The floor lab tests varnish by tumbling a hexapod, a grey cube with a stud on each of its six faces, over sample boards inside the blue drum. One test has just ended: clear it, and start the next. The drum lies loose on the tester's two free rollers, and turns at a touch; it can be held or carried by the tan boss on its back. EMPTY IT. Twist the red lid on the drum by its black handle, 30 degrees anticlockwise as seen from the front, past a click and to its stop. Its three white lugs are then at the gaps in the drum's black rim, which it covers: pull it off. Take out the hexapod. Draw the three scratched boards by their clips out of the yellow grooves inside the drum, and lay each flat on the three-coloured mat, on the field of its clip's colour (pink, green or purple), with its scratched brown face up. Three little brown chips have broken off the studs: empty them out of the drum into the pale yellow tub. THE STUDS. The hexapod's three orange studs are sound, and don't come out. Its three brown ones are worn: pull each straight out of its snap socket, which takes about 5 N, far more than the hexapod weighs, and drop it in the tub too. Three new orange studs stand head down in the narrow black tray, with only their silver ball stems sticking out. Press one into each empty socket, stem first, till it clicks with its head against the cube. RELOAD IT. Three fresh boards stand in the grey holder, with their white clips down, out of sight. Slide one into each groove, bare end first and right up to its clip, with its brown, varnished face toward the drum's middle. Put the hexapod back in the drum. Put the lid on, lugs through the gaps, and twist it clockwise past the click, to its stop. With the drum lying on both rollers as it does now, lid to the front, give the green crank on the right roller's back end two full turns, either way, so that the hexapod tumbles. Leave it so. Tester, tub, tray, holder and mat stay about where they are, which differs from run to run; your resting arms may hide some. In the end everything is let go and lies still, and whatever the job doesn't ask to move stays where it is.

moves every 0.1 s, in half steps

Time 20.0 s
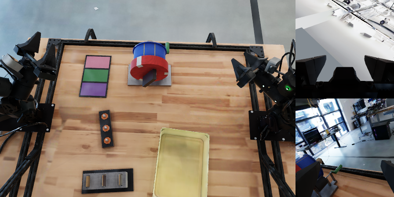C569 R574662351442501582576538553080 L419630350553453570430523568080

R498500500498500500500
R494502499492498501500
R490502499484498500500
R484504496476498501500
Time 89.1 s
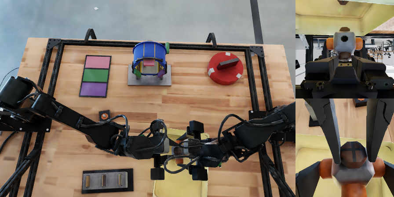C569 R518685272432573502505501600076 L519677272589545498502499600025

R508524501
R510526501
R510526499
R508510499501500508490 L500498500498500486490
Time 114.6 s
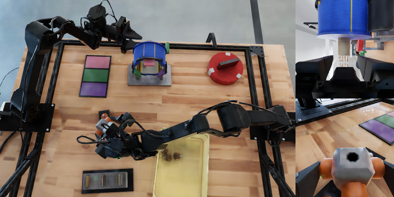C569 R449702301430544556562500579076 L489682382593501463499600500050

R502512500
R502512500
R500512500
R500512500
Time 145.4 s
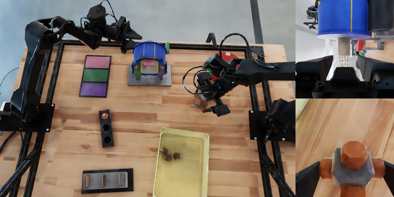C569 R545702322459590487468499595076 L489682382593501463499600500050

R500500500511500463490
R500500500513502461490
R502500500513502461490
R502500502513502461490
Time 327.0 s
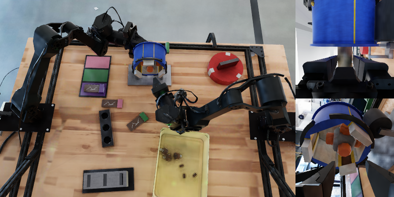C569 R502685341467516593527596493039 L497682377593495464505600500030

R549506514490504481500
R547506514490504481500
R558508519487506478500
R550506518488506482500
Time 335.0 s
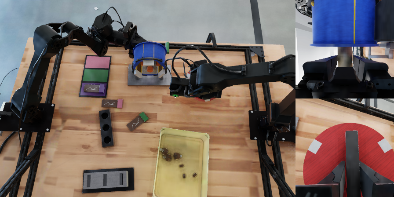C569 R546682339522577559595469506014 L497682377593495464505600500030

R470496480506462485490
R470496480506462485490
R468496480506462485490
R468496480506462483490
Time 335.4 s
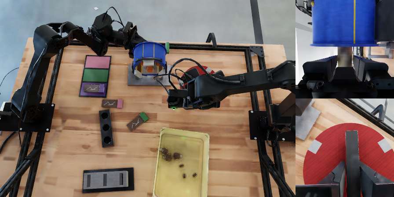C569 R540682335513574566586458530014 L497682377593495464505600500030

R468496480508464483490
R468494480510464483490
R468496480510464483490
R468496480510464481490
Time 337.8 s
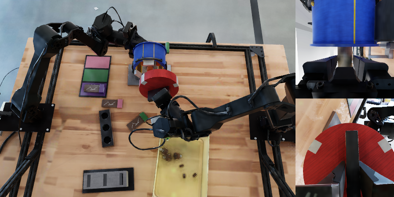C569 R502680325457539582457412519014 L497682377593495464505600500030

R470500512525478479490
R472500517523478481490
R485498510511486489490
R494500513504496497490
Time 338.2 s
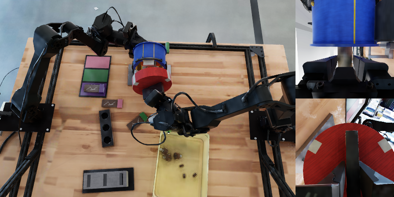C569 R498680328451535580446416503014 L497682377593495464505600500030

R496502518
R495500520502498500490
R496500516
R498500512
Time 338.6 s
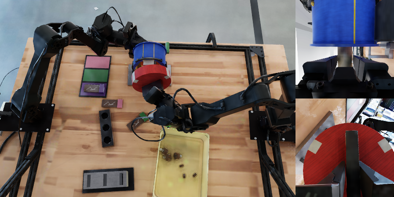C569 R497680331451534580446416502014 L497682377593495464505600500030

R499498510
R499500510
R499500510
R499500510502500498490
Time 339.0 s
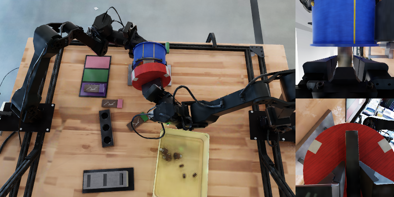C569 R497680333451534580446416503014 L497682377593495464505600500030

R499500506
hold
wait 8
R499500504
R501500510
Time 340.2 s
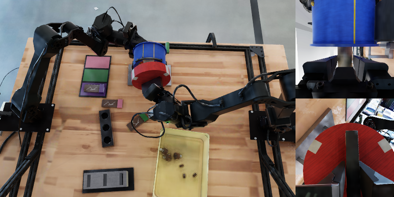C569 R497680334451534580445416502014 L497682377593495464505600500030

R500500512
R499502506
R501502506
R501502506
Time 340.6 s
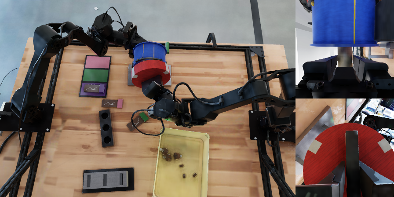C569 R497680336451534580445416502014 L497682377593495464505600500030

R501500508
R499500506
R501502506
R501500508
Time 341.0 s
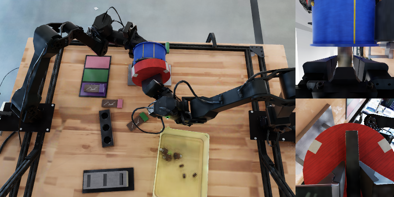C569 R497681337451534580445416502014 L497682377593495464505600500030

R501500510
R499500506
hold
hold
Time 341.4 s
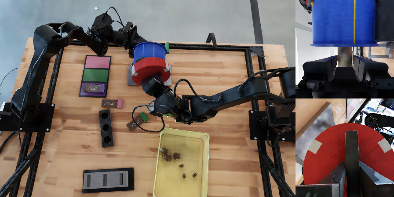C569 R497681338451534580445417502014 L497682377593495464505600500030

R496502499
R494504499
R492504501
R492506501
R494504503502504500490
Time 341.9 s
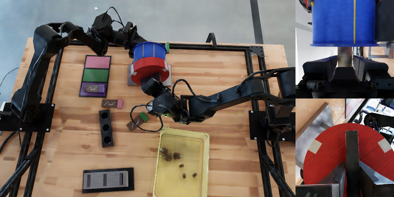C569 R496681339452533581446416502014 L497682377593495464505600500030

R495504505506508501490
R495506507506510499490
R495504505504508499490
R495504505504508499490
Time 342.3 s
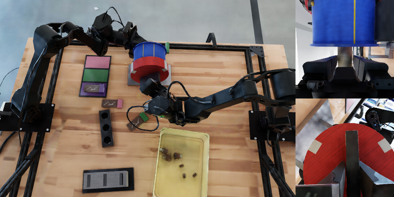C569 R495681340457530585445416502014 L497682377593495464505600500030

R495506507506510501490
R495504507506510501490
R495504505504508499490
R499502506
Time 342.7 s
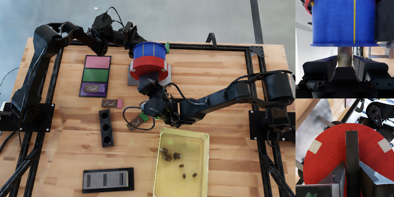C569 R494682342462527589445416502014 L497682377593495464505600500030

R501502506
R501502504
R499502506
R501502510
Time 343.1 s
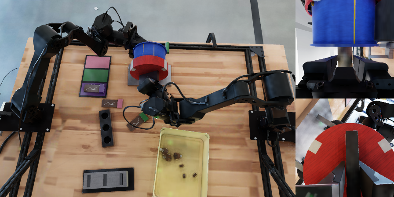C569 R494682342462527589445416502014 L497682377593495464505600500030

R501500508
R501502504
R502502502
R502502502
R502502502
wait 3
R500502500501500506490
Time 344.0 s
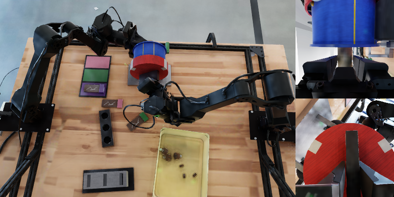C569 R494682343462527588446416502014 L497682377594495465505600500030

R500502500500500512490
R502502500501500524490
R500500500502500534490
R500502500501500540490
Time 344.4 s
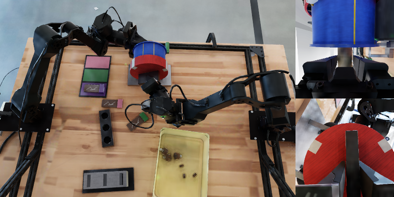C569 R494682343457518589462407501014 L497682377594495465505600500030

R500500500501498540490
R502500500501500538490
R502500500503500539490
R502500500501500536490
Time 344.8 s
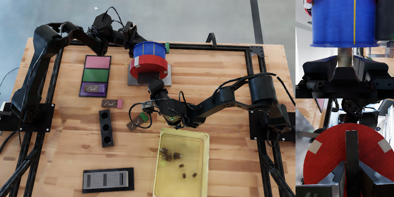C569 R494681343454505589489401500014 L497682377594495465505600500030

R502502500502500534490
R500502500502500518490
hold
hold
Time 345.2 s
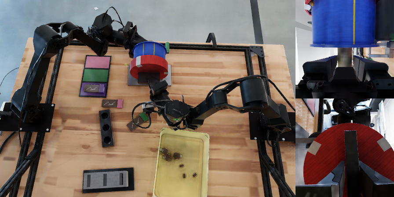C569 R494681343454499589500400499014 L497682377594495465505600500030

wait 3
R500502500499500496490
R500502500499500490490
R502502502499500492522 L500502500500500500519
R500502500498500498522 L500500500500500500519
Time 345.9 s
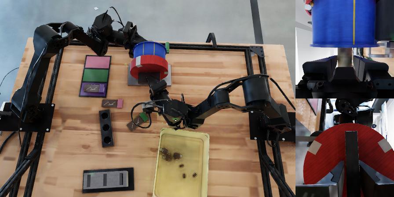C569 R494682343454502589496400500024 L497682377593495465505600500038

R500502500500500500519 L500500500500500500517
L499498504
L499498504
L499498504
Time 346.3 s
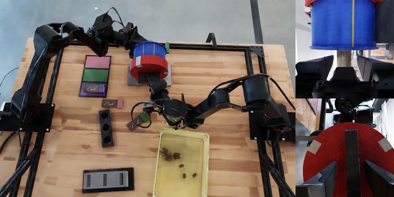C569 R494682343454501589496400500035 L497682376593495464505600500048

L499498504
R501500492 L491498509502500502500
R500500482 L483498510503500504500
R499500478 L476498513
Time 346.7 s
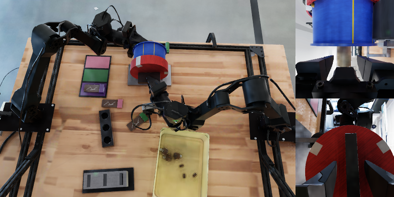C569 R494682341453501588496400499035 L495682378593498464503600501048

R499500478 L476498511501500504500
R499502478 L476498511501500504500
R499502478 L476498511503500506500
R500500486 L485498508
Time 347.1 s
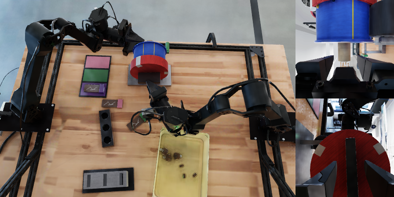C569 R494682337453501588496400499035 L491682379593501464499600502048

R500498488 L487496506
R500500488 L485498506502498502500
R500500486 L485498506
R500498486 L485498508502498502500
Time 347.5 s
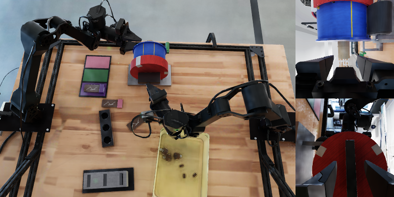C569 R494682334453501588496400499035 L488682380593503465498600503048

R500498488498500500500 L487496506502500502500
R500500488 L487498506
R499500490 L489498507502500502500
R501498494 L489498507
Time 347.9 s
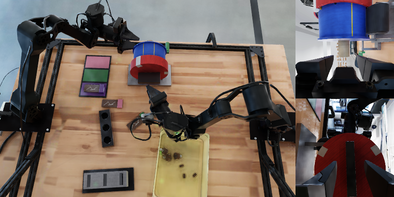C569 R494682332453502588496400500035 L486682381593505464496600503048

L491498507
L491498505502500502500
L491498505
L491496505
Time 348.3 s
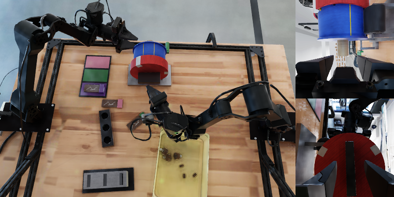C569 R494682332453502588496400500035 L484682382593507464494600504048

L493496505
L491498505502498502500
L491498505
L491498505
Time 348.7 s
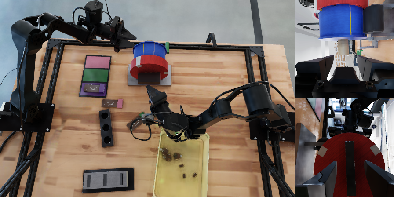C569 R494682332453502588496400500035 L483682382593508464493600505048

L493500505
L493498505500500502500
L491498505
L493496505
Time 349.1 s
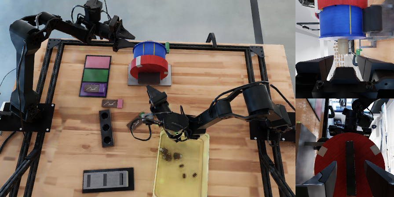C569 R494682332453502588496400500035 L481682383593509464492600504048

L498498504
hold
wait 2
R524470499502496484500
R551436498504490470500
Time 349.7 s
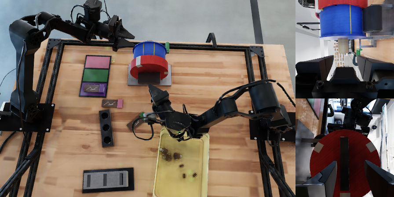C569 R497677332452504588490400499035 L481681383593509464492600504048

R560424502505488464500
R558430503505486462500
R545448514505486464500
R537468523503486462500
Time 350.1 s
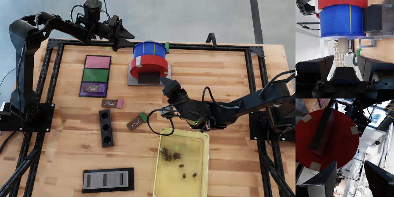C569 R507665333447515583465406495035 L481681383593509464492600504048

R524490533501486464500
R517502540498484466500
R514512546494482465500
R514510546492482467500
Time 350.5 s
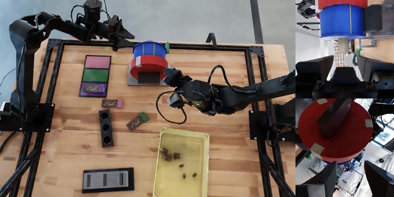C569 R511666342443532576444417493035 L481681383593509464492600504048

R514510546490482466500
R514508546488482468500
R516510548488480470500
R516512548486480470500
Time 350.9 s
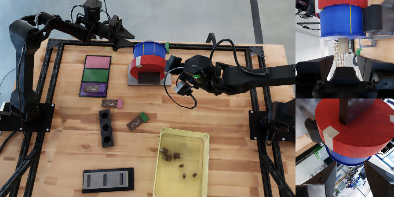C569 R514668351444551565429430493035 L481681383593509464492600505048

R516512550483482474500
R516510550481482475500
R518514551479480477500
R520514551476480479500
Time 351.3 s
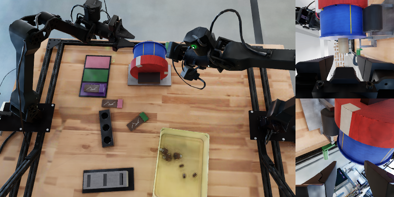C569 R518671361446569549419442492035 L481681383593509464492600505048

R519514553474480483500
R517514555472480484500
R513516556471480488500
R511520558469482490500
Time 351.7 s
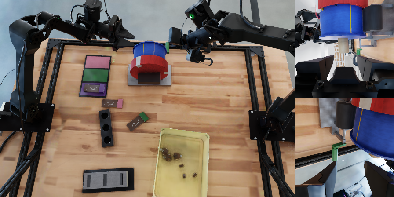C569 R521674372449582526414449493035 L481681383593509464492600505048

R505524559468484496500
R498524560468486500500
R493526558471488502500
R491524551473492503500
